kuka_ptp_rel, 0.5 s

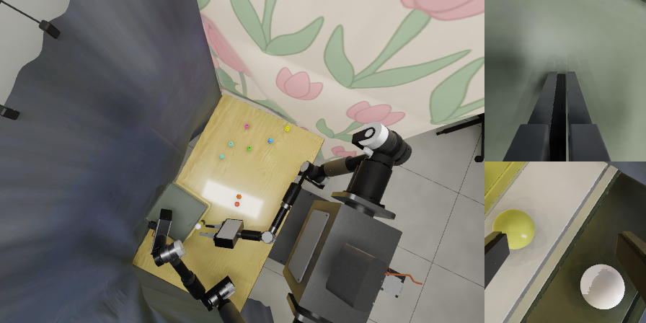R joints 113 -107 4 72 -49 -66 143, 430 175 147, 88 36 -30, 7 53 84, 58. L joints -123 -94 123 -102 -14 106 -52, 609 193 229, 36 -21 -91, 15 -95 28, 0. Camera 353 -54 1359, 5 -11 -99, -90 -43 0

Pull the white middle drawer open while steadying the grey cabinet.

R: PTP_REL {A1 2.18, A2 0.81, A3 -0.68, A4 -6.05, A5 -0.54, A6 4.19, A7 5.83}
R: GRIP(50.1)
L: PTP_REL {A1 -0.02, A2 0.06, A3 0.05, A4 0.00, A5 -0.07, A6 -0.03, A7 -0.06}
L: GRIP(0.3)
